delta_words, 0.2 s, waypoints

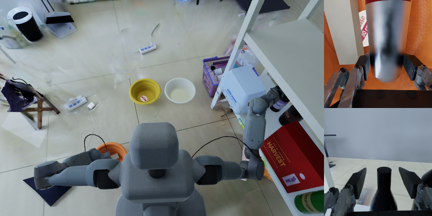R 794 961 709, 89 0 46, 46 0 -89, 62. L -444 1562 359, 6 100 -5, 41 -7 -91, 52. Camera 1618, -1 86 50, 100 1 0

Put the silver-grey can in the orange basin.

R right 12 down 20 away 4 tipaway 0 close 1 L right 3 down 17 near 3 tipaway 0 close 40
